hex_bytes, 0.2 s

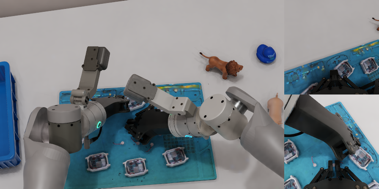R -27 895 401, -69 68 25, 34 0 94, 6. L -49 888 463, 35 71 61, 94 -27 -22, 0. Camera 911, 0 88 47, 100 0 0

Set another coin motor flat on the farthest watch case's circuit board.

88486A76980C7EA818F5E8237F67F880D810801FFF
